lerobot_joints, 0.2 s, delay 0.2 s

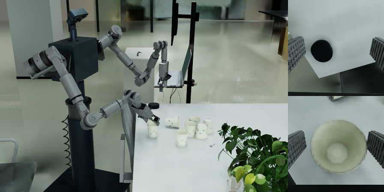R joints -55 88 56 -94 42 66 -12, 429 52 87, 23 61 -76, 94 -33 2, 78. L joints 42 92 -98 -107 -23 150 -28, 379 429 170, -1 0 -100, -3 -100 0, 81. Camera 980 -1613 899, -32 88 -34, 94 34 0
{"right_j1.pos": -54.8, "right_j2.pos": 88.4, "right_j3.pos": 56.0, "right_j4.pos": -94.2, "right_j5.pos": 42.0, "right_j6.pos": 65.8, "right_j7.pos": -12.4, "right_grip.pos": 97, "left_j1.pos": 41.9, "left_j2.pos": 92.3, "left_j3.pos": -98.4, "left_j4.pos": -107.0, "left_j5.pos": -22.7, "left_j6.pos": 150.1, "left_j7.pos": -27.9, "left_grip.pos": 100}

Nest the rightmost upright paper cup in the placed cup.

{"right_j1.pos": -52.1, "right_j2.pos": 87.5, "right_j3.pos": 57.5, "right_j4.pos": -98.0, "right_j5.pos": 43.2, "right_j6.pos": 70.5, "right_j7.pos": -9.4, "right_grip.pos": 100, "left_j1.pos": 41.9, "left_j2.pos": 92.3, "left_j3.pos": -98.4, "left_j4.pos": -107.0, "left_j5.pos": -22.7, "left_j6.pos": 150.1, "left_j7.pos": -27.9, "left_grip.pos": 100}
